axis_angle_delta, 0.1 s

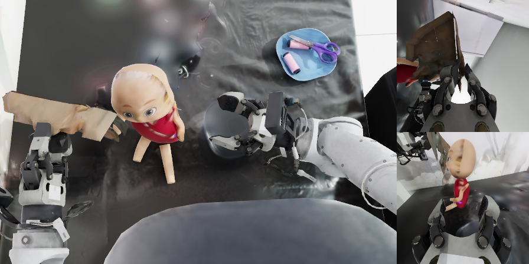R 472 -22 124, 22 97 11, 97 -21 -9, 79. L 397 246 284, 100 0 9, -9 24 97, 9. Camera 150 20 986, 32 -1 -95, -2 -100 0

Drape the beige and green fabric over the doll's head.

right position: 0.0 0.0 0.0; rotation: -0.77 0.06 0.64 0.1; gripper: 8.0
left position: 3.8 0.1 4.7; rotation: -0.46 0.76 -0.45 3.3; gripper: 0.0
